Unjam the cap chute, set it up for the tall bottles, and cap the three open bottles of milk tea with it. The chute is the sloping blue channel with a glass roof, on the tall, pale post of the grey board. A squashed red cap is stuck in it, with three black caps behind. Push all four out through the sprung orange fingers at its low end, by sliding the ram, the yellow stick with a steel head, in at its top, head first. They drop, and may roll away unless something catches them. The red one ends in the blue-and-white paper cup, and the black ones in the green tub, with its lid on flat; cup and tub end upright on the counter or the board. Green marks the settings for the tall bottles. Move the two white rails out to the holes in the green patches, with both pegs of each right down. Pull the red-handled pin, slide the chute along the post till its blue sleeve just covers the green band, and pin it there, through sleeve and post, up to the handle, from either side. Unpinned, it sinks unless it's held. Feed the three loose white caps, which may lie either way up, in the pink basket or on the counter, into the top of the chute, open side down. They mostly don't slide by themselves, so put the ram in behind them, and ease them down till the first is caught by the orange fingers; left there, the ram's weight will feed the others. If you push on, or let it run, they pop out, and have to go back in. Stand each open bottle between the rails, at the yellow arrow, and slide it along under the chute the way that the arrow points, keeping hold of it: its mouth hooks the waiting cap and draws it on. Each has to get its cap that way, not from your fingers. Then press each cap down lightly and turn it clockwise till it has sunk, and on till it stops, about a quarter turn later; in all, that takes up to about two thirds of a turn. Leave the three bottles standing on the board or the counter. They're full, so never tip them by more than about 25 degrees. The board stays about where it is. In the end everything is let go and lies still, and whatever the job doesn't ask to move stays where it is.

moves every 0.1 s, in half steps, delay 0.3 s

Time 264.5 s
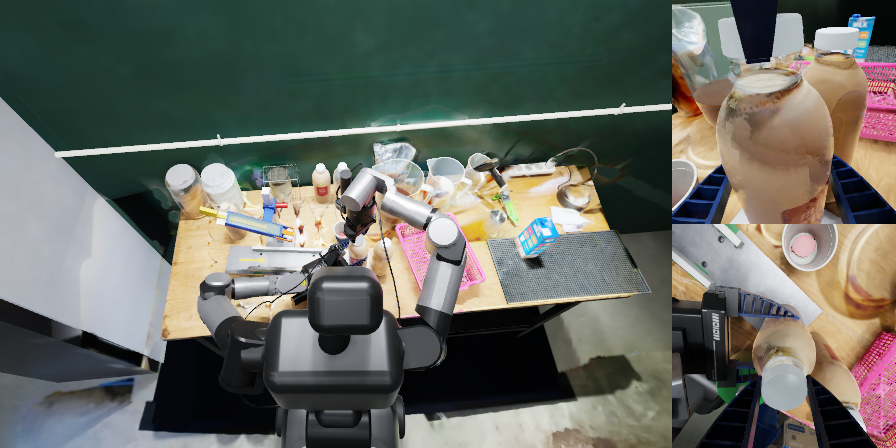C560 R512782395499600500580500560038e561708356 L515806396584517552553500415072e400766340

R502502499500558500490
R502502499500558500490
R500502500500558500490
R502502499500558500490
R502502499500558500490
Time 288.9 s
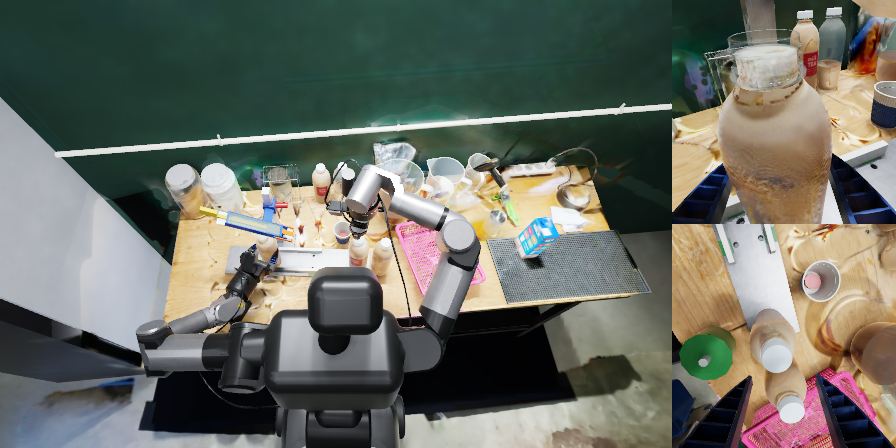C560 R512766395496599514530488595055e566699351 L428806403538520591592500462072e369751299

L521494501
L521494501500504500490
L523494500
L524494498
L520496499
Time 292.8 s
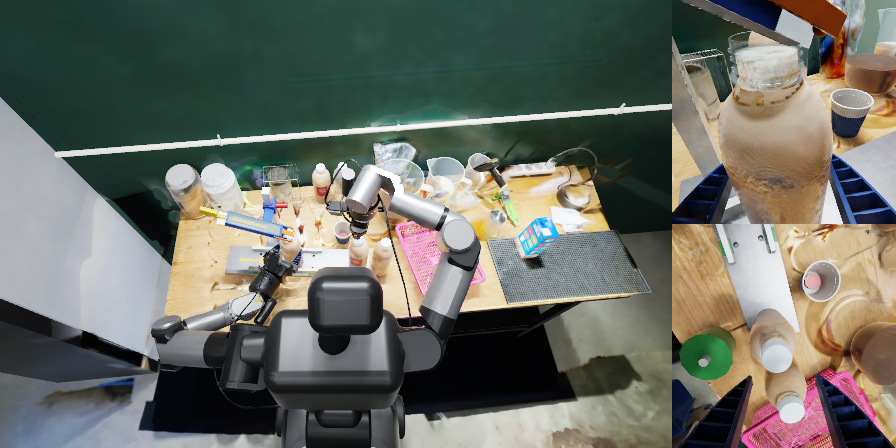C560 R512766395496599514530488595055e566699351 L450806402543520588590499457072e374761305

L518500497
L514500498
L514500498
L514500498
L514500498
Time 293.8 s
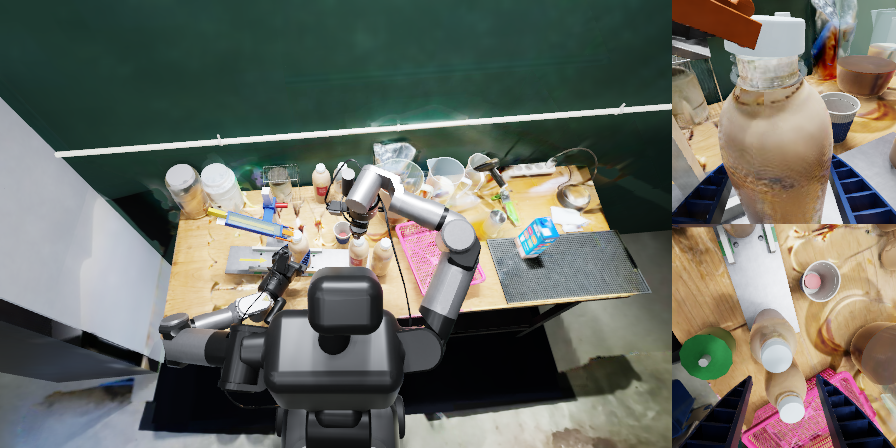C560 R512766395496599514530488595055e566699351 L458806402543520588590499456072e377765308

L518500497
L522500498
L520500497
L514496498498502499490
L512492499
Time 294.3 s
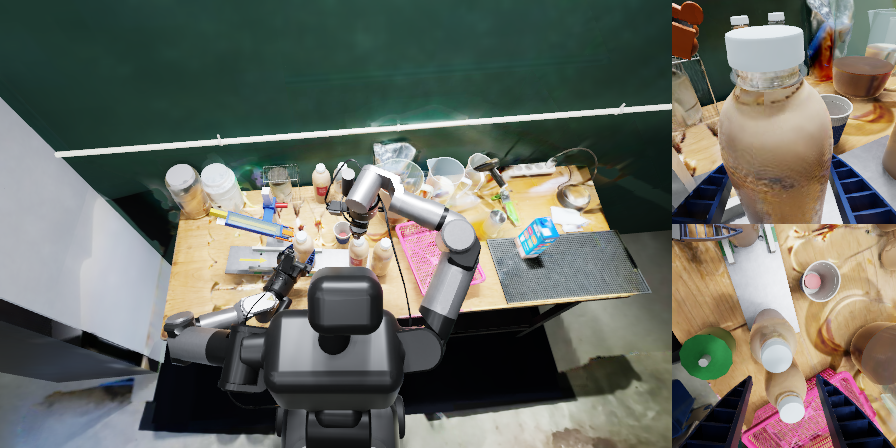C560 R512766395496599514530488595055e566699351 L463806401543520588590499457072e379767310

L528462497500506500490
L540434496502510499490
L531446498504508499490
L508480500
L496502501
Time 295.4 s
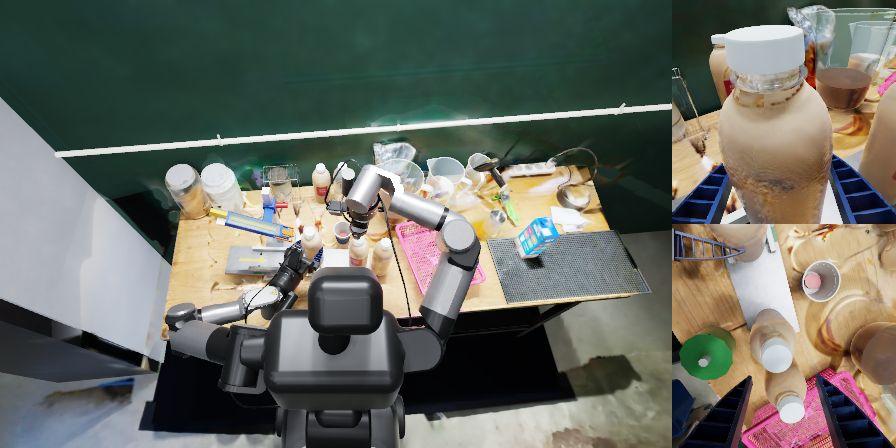C560 R512766395496599514530488595055e566699351 L471797400548520585587498451072e380765316

L509498502
hold
hold
hold
L509506502499506498490e502496506
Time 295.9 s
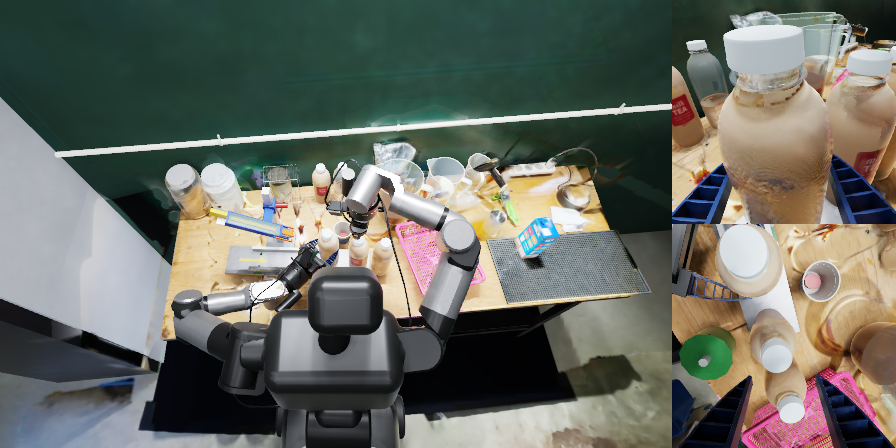C560 R512766395496599514530488595055e566699351 L486797399565518574575500434072e383762325

L523518500496520499490e505490517
L527524499495522503490e508488521
L511512503499510502490e506492513
L501500504
hold
hold
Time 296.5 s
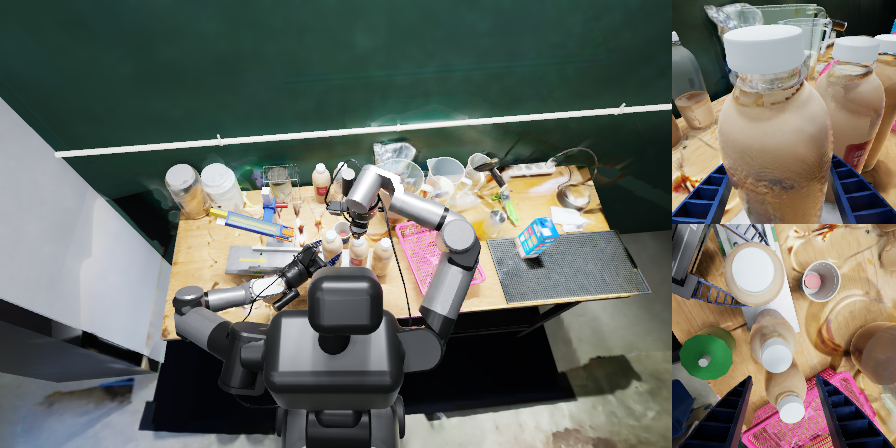C560 R512766395496599514530488595055e566699351 L490801399572520566567498426072e383761327

hold
L501504502
L501508502
L500510500
L500510500
L500510500
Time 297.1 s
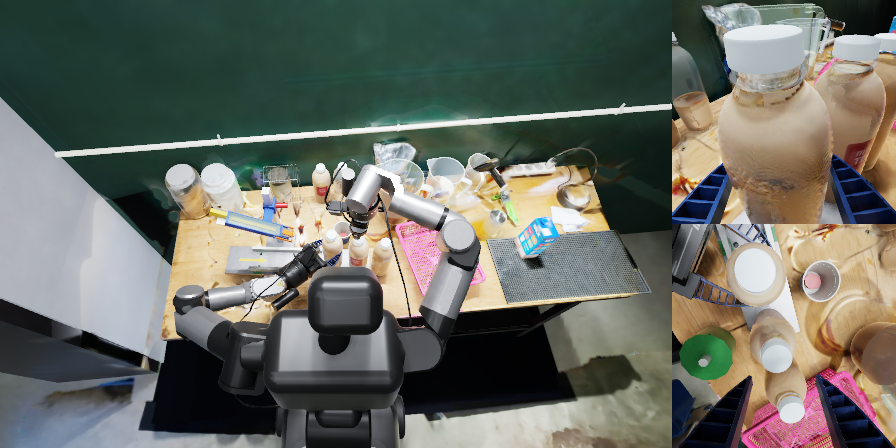C560 R512766395496599514530488595055e566699351 L490801399573520565567499426072e384761328

L500510500
L500508500
L499508502
L499510502
L500510500
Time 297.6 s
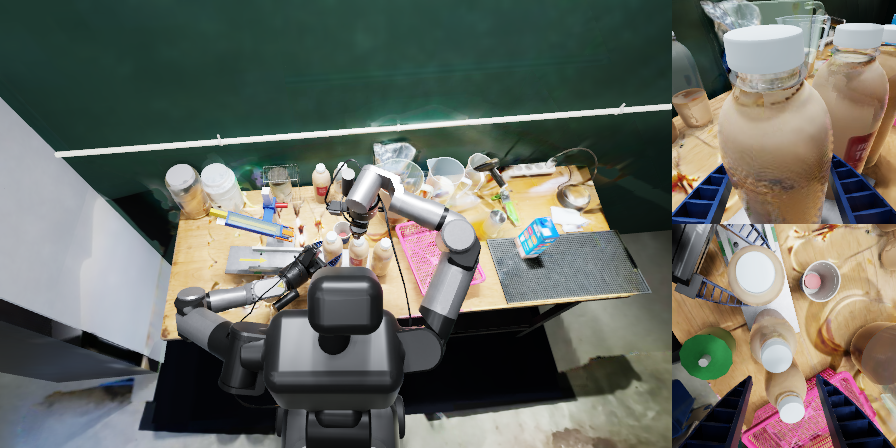C560 R512766395496599514530488595055e566699351 L490804399573520565567499426072e384762327

L500510500
L500508500
L498506501
L498506501
L498506501
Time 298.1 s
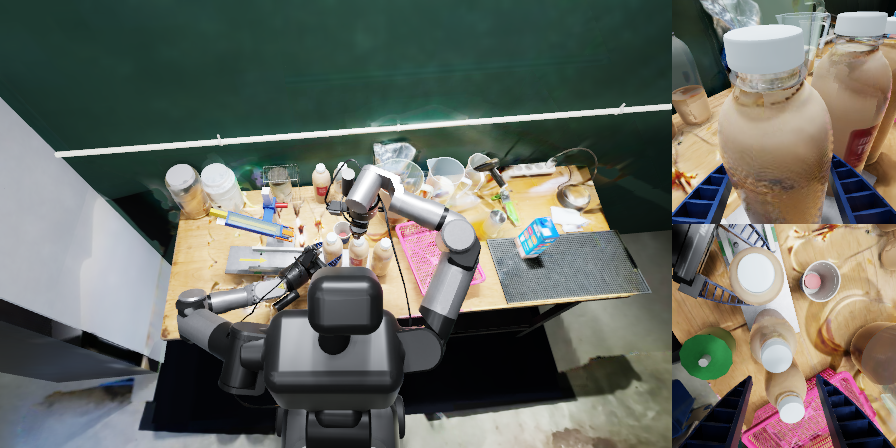C560 R512766395496599514530488595055e566699351 L490806399573520565567499426072e385764326

L498506501
L498504499
L498504499
L498504499
L499504498
R485498504502498499500e489502505 L499504498
R448496514502494501500e457506518 L498504499
R405496517501492502500e420514527 L498504499
R387500511499490502500e399520527 L499504498
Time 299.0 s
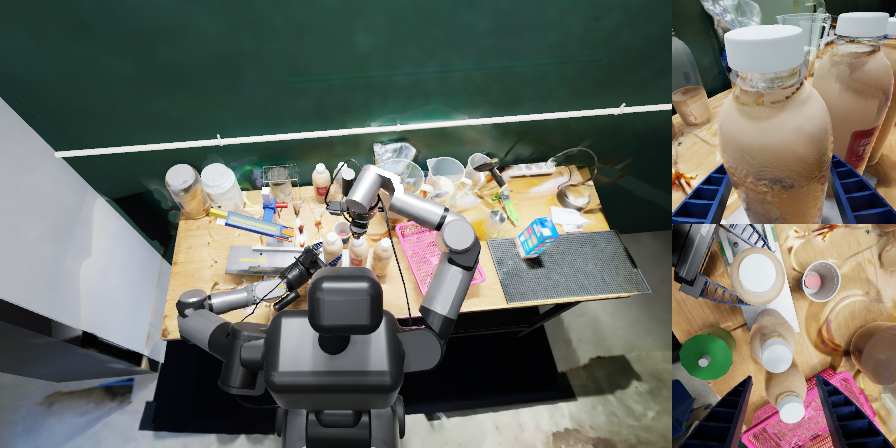C560 R512766395496599514530488595055e565700351 L490806399573520565567499426072e385765326

R390504500497490503500e406522519 L500504500
R427506497496494501500e434516509 L499504498
R468502496e472506503 L498504499
R494500500 L498504499
L499504498
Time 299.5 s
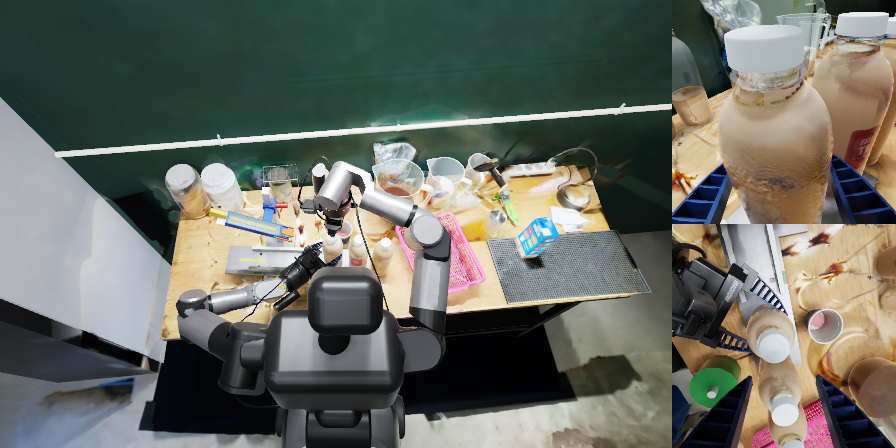C560 R490766398494599513524489597055e548703356 L490806399573520565567499426072e385765326

L499504498
L499504498
L498504499
L498504499
L499504498
L500504500
L499504498
L498504499
L498504499
L499504498
L500504500
L499504498
L498504499
L498504499
L499504498
L499504498
L499504498
L498504499
L498504499
L499504498
L499504498
L499504498
L498504499
R501520502496500499500e493510504 L498504499
R503564503486500493500e472536510 L499504498
R506604498478502487500e454556514 L499504498
R507592494480502489500e459550511 L499504498
R505544497491502496500e485524504 L498504499
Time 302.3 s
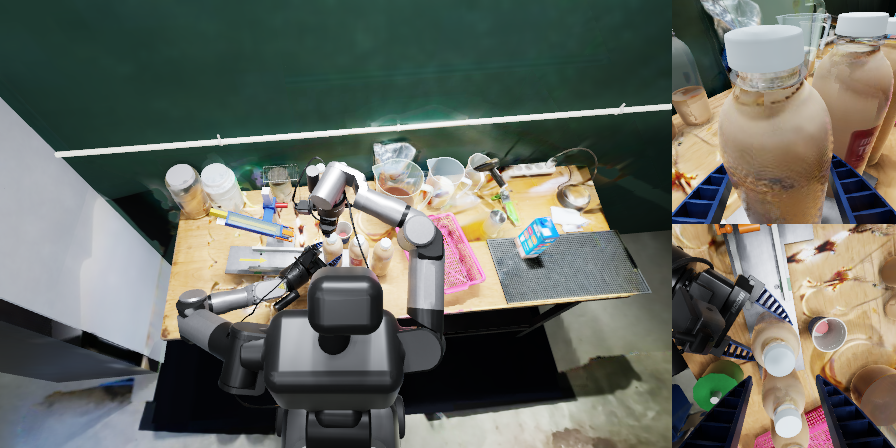C560 R487769398494599510522491597055e543705357 L490806399573520565567499426072e385765326

R504510499 L498504499
L499504498
L499504498
L499504498
L498504499
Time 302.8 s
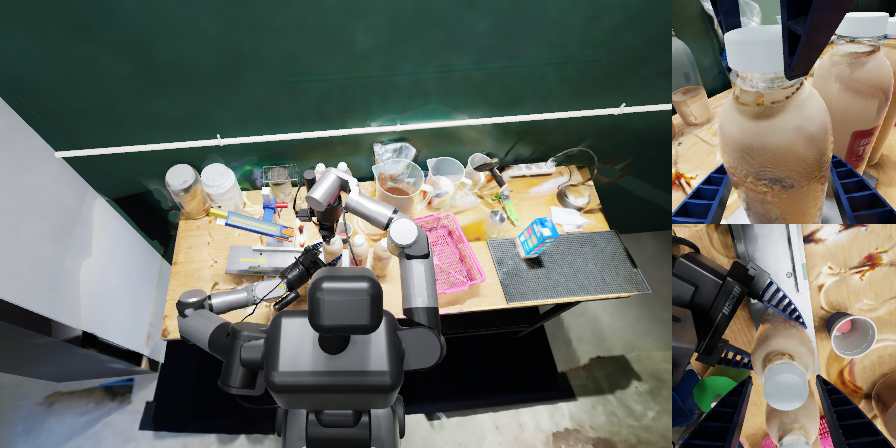C560 R488782398500600500523500597055e537713359 L490806399573520565567499426072e385765326

L498504499
L499504498
L499504498
L499504498
L498504499
L498504499
L499504498
L499504498
L499504498
L498504499
L498504499
L499504498
L499504498
L499504498
L498504499
L498504499
L499504498
L499504498
L499504498
L498504499
R500500500500500500465 L498504499
R500500500500500500465 L499504498
R500500500500500500478 L499504498
R500502500500500500482 L498504501
R500502500500500500482 L498504501
R500500500499500498482 L498504501
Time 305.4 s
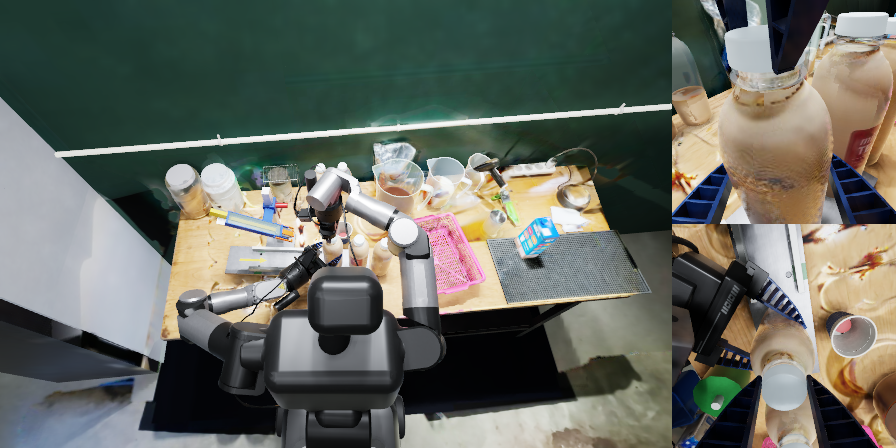C560 R488783398499600500523500597038e537713359 L490806399573520565567499426072e385765326

L498504501
L498504499
L499504498
L500504500
L498504501
L499504498
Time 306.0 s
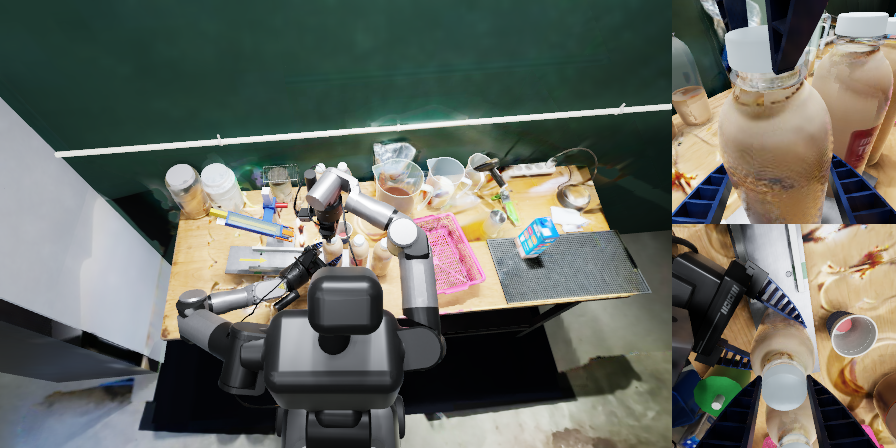C560 R488783398500600500524500597038e536713359 L490806399573520565567499426072e385765326

L499504498
L498504499
L498504499
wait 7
R500500500500520500490
R500502500501540502490
R500504500501544502490
R500508500500544500490
R500500500500500500490
R500500500500500500490
R500500500500514500490
hold
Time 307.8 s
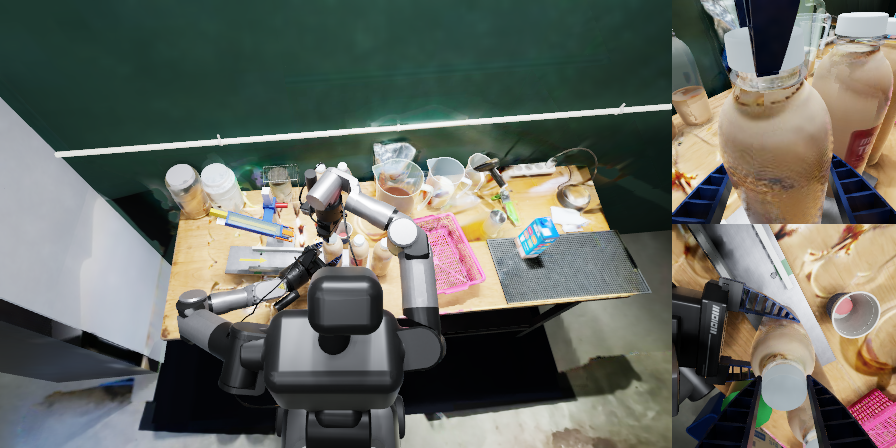C560 R488783398500600501550499587038e536713358 L490806399573520565567499426072e385765326

hold
hold
R500500500500518500490
R500502500500536500490
R500502500500542500490
R500502500500540500490
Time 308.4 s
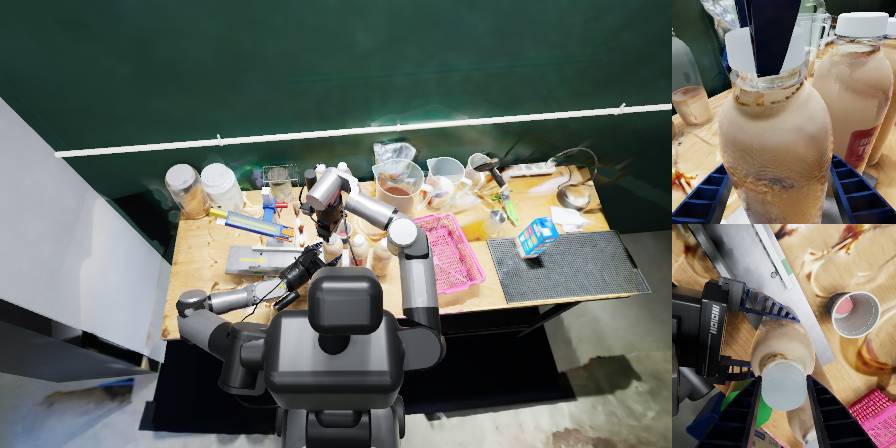C560 R488783398500600501555499584038e536712358 L490806399573520565567499426072e385765326

R500502500500540500490
R500502500501540502490
R500502500501540502490
R500502500498540501490e499490498
R500504500498540501490e497488497
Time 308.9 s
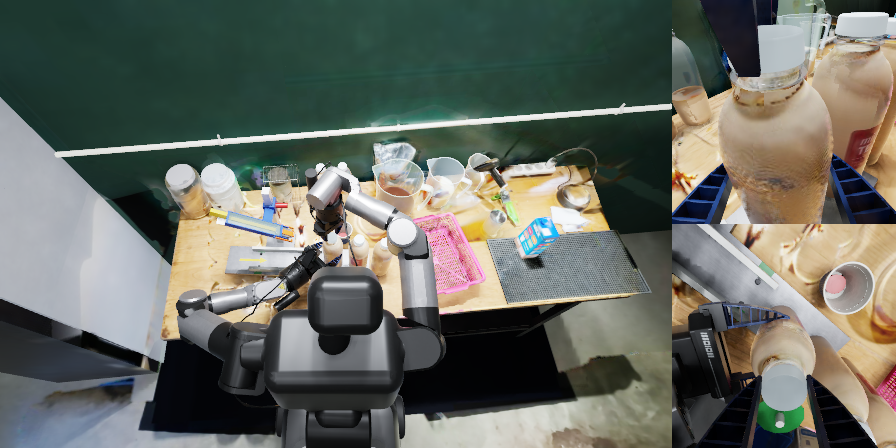C560 R488783398500600501582499557038e536712358 L490806399573520565567499426072e385765326

R500506500500542500490
R500510500500542500490
R500508500500540500490
R500506500500540500490
R500500500500500500490
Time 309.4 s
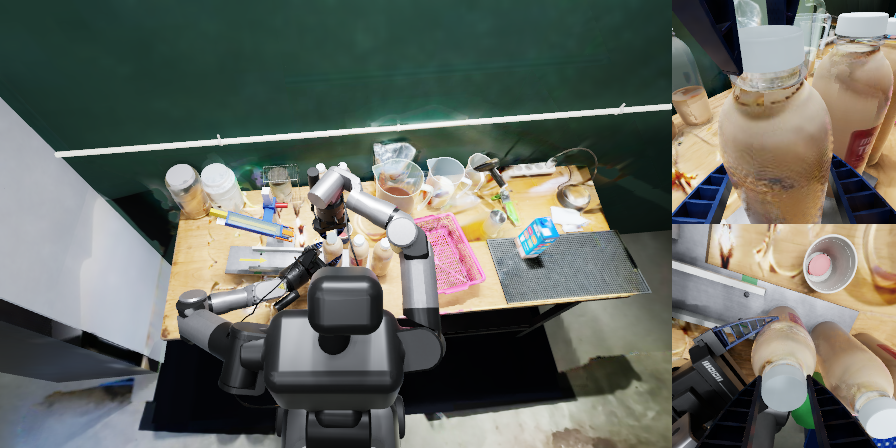C560 R488783398500600501598500521038e537710358 L490806399573520565567499426072e385765326

R500500500500500500490
R500498500500512500490
hold
hold
hold
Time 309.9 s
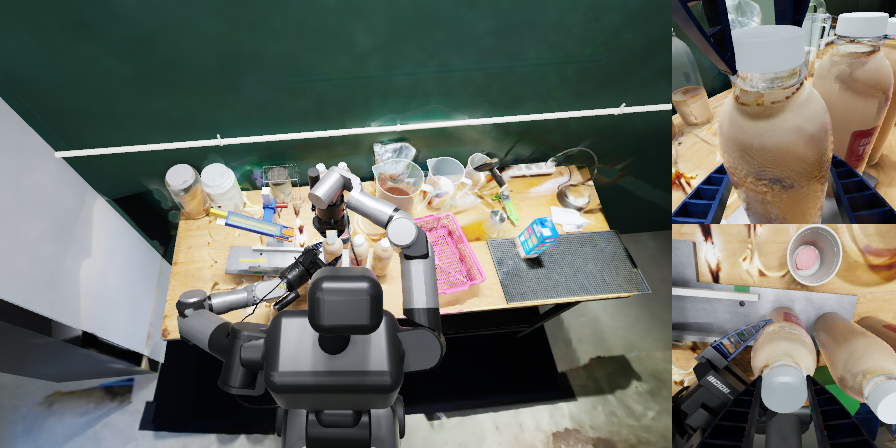C560 R488783398500600501600500503038e537710358 L490806399573520565567499426072e385765326

R498498501500512500490
R498500501500524500490
R500504500500528500490
R500504500501528502490
R498506501501528502490
R500506500500528500490
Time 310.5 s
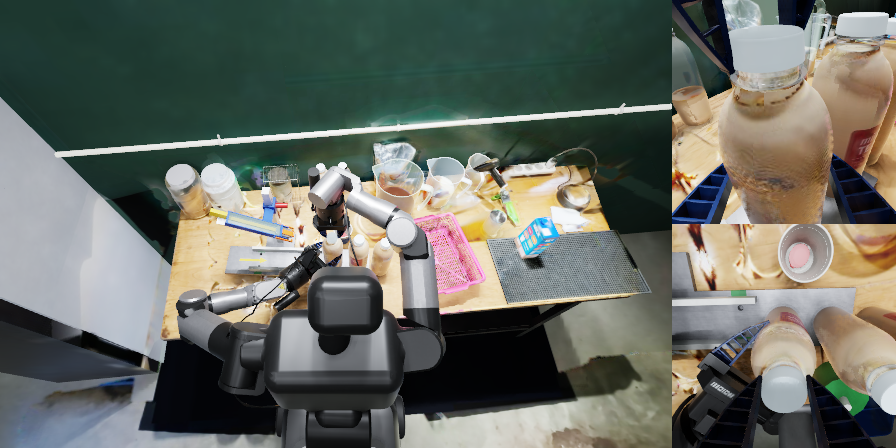C560 R488783398501600501600499491037e537710358 L490806399573520565567499426072e385765326

R500500500500500500490
R500500500500500500490
R500500500500508500490
hold
hold
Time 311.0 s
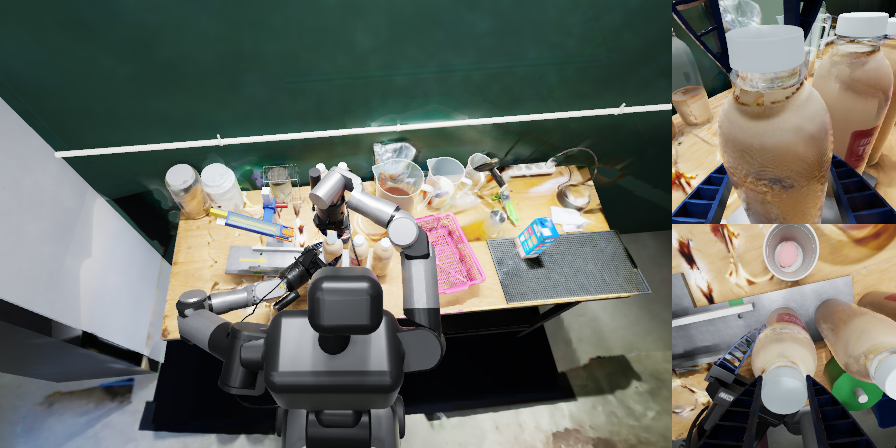C560 R488783398500600501597500475037e538709358 L490806399573520565567499426072e385765326

hold
R500500500500508500490
R500502500500516500490
R500500500500500500490
R500500500500500500490
hold
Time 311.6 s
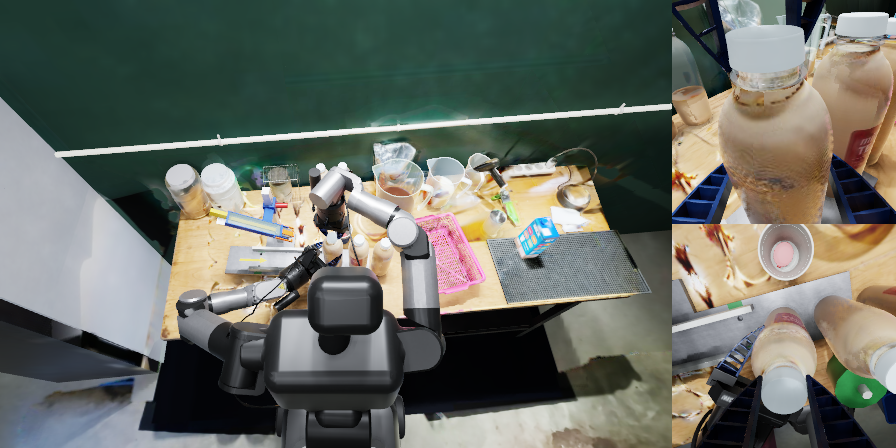C560 R488783398501600501595500469037e538709358 L490806399573520565567499426072e385765326

hold
hold
hold
R500500500500500500520 L500502500500500500525
R500500500500500500520 L500502500500500500525
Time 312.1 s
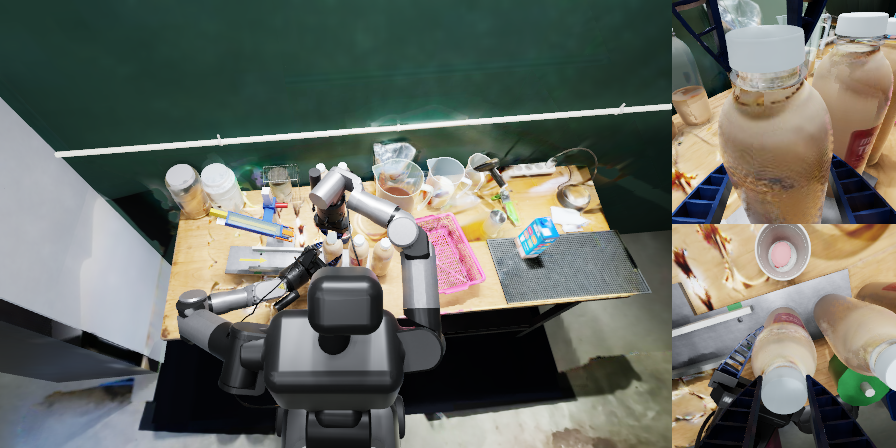C560 R488783398501600501594500467037e538709358 L490806399573520565567499426072e385765326

R500500500500500500514 L502496501500500500518
L505490503
L507488502
L507488502
L505488503
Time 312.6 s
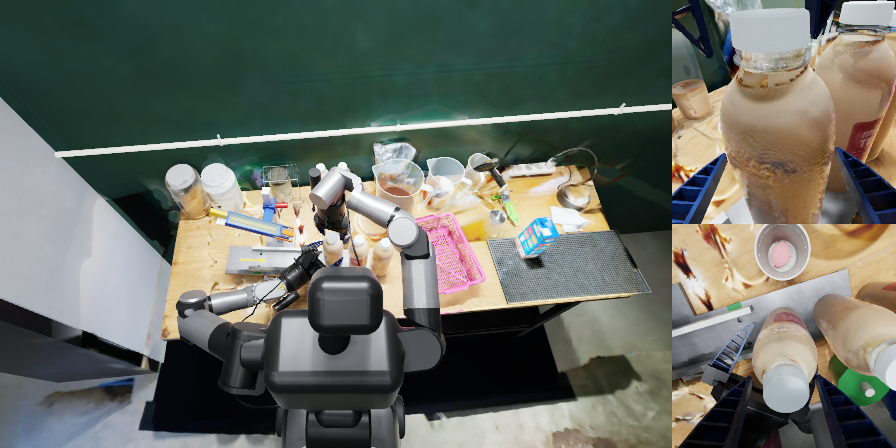C560 R488783398501600501594500467055e538709358 L489808399572521565567498426096e384764325

R500474500 L488456487
R500448500 L470424471
R495414503517500508500 L462410465
R495396505529500517500 L463410462
R501430504521498511500 L480440480
R502478499507498502500 L499474496
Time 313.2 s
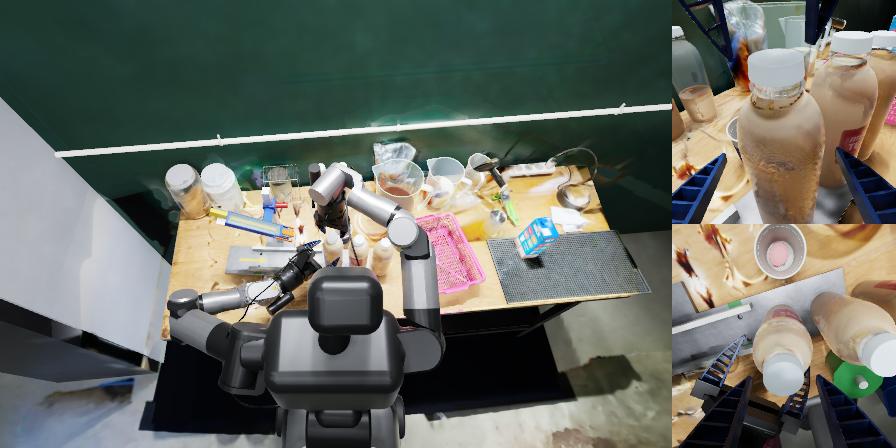C560 R488777398500600502594500467055e538706357 L484799394572522566568497426096e380758324

L505488503
L505488503
L505488503
L507488502
L507488502
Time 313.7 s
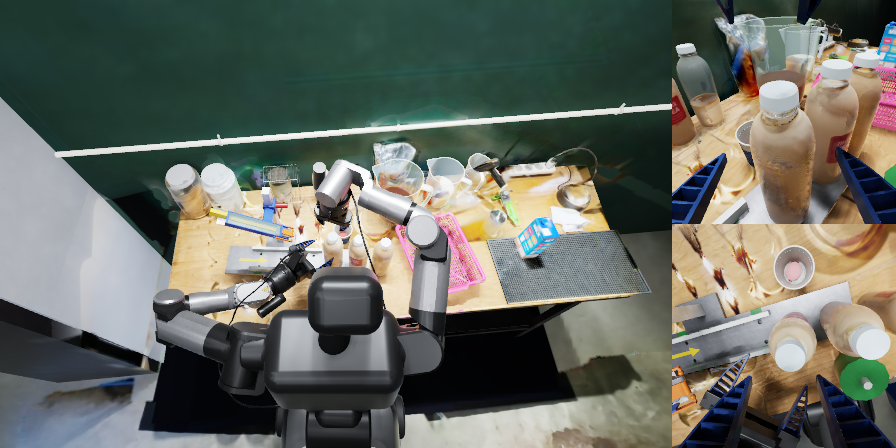C560 R488766398494599513594510467055e546698354 L480791391572521566567498426096e374749320

L504492501
L504492501
L504492501
L504492501
L504492501
L504492501
L502496499
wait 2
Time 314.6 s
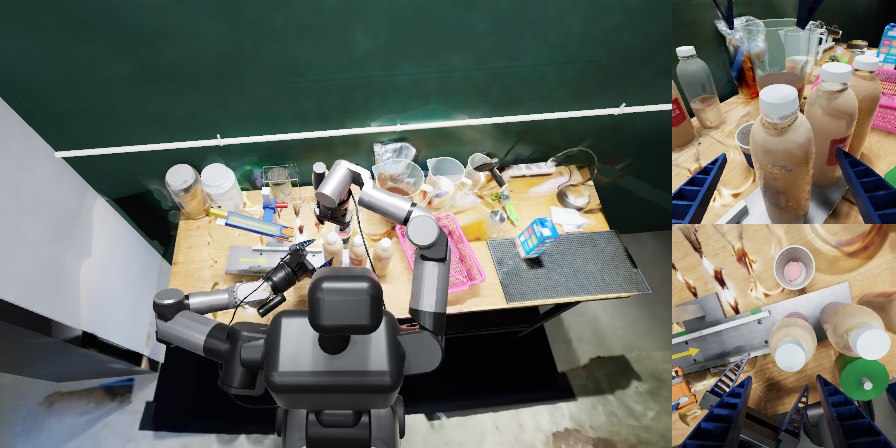C560 R488766398494599513594510467055e546698354 L481791391573521565567498426096e374748321

hold
hold
hold
hold
hold
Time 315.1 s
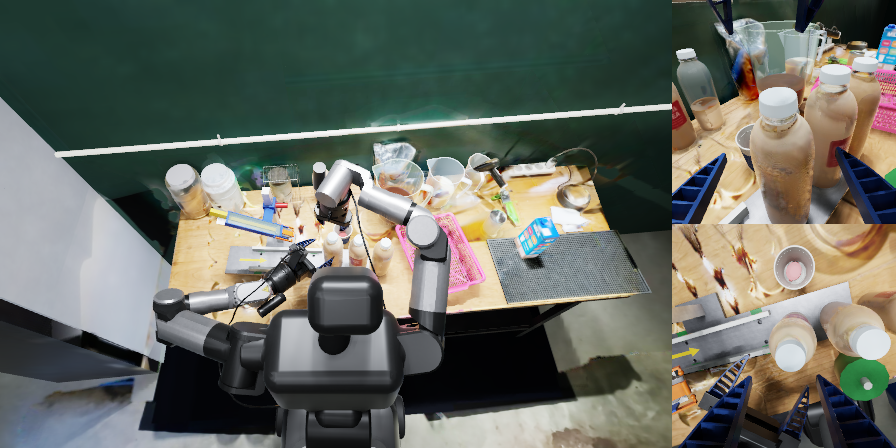C560 R488766398494599513594510467055e546698354 L481790391573520565567499426096e374749321

hold
hold
hold
hold
hold
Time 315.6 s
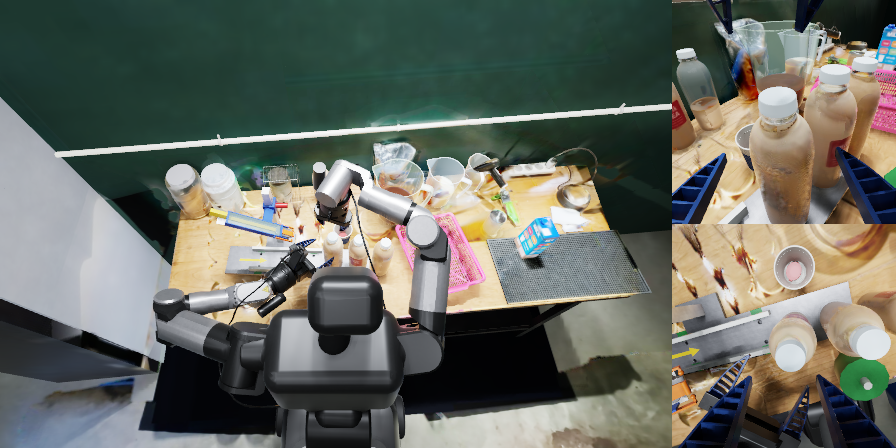C560 R488766398494599513594510467055e546698354 L481790391573520565567498426096e374749321

hold
hold
hold
hold
hold
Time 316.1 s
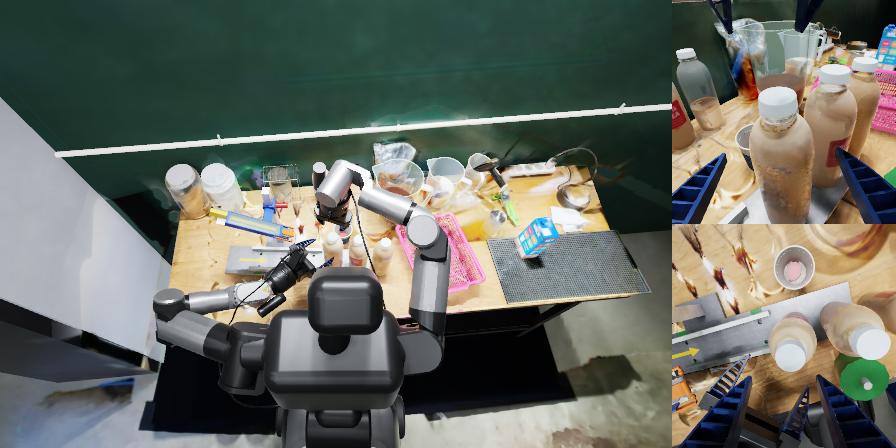C560 R488766398494599513594510467055e546698354 L481790391573520565567498426096e374749321

done
